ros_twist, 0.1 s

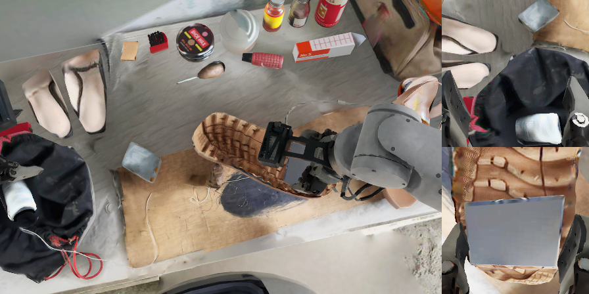R 351 -178 47, 17 30 -94, 88 -47 1, 84. L 427 253 193, 19 -69 -70, -97 -26 -1, 89. Camera 166 3 956, 26 -5 -96, -17 -99 0

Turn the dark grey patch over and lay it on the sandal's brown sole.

right_twist: {linear: {x: -0.002, y: 0.009, z: 0.015}, angular: {x: 0.01, y: -0.03, z: 0.02}}
right_gripper: {position: 0.044}
left_twist: {linear: {x: 0.000, y: 0.000, z: 0.000}, angular: {x: 0.00, y: 0.00, z: 0.00}}
left_gripper: {position: 0.090}
